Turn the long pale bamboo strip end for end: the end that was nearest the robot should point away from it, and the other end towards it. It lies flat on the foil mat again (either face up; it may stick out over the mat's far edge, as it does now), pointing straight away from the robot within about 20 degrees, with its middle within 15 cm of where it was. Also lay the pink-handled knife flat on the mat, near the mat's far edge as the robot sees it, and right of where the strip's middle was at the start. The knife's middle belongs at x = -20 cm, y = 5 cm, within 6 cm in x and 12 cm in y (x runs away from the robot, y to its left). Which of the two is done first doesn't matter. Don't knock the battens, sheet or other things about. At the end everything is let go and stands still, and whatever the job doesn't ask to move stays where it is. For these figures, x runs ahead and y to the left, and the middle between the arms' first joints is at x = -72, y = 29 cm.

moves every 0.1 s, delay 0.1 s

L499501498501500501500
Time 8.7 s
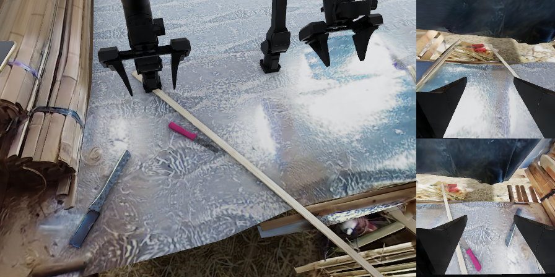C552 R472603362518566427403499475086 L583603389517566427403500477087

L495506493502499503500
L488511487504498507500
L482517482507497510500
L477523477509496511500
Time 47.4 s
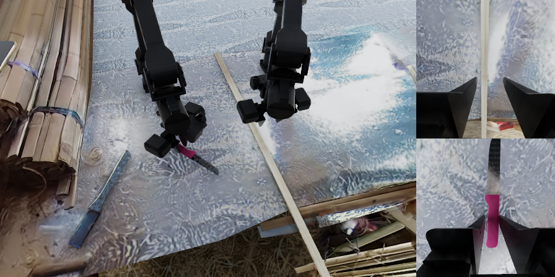C552 R482661366513599493442502419020 L543650382501599511596496526048

R489506449
R486508452
R485510457
R484510462
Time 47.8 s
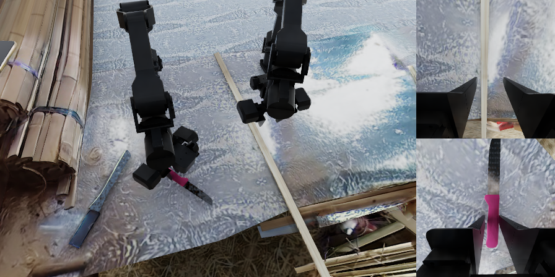C552 R477664346513599493442502419020 L543650382501599511596496526048

R484511468
R487510474
R490507482
R494504490
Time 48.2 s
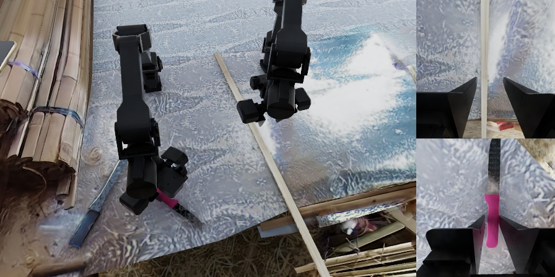C552 R472668334513599493442502419020 L543650382501599511596496526048

R498501496
hold
hold
hold
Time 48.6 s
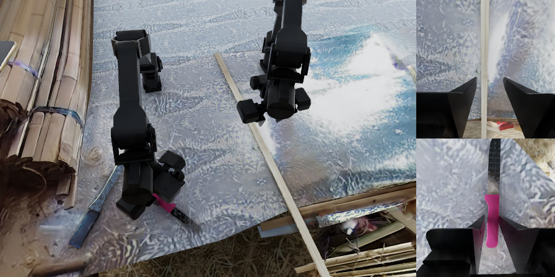C552 R470669332513599493442502419020 L543650382501599511596496526048

hold
R500502499
R500503499
R500504499500499500490
R500504500
R500505500
R500505500
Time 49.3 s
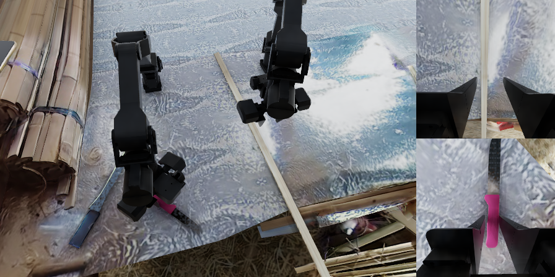C552 R471671332514599493443502418020 L543650382501599511596496526048

R500505500
R500505500
R500505500
R500505501
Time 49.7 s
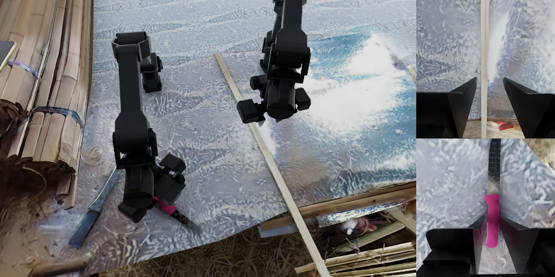C552 R471673332514599493443502418020 L543650382501599511596496526048

R500505501
R500500500
hold
hold
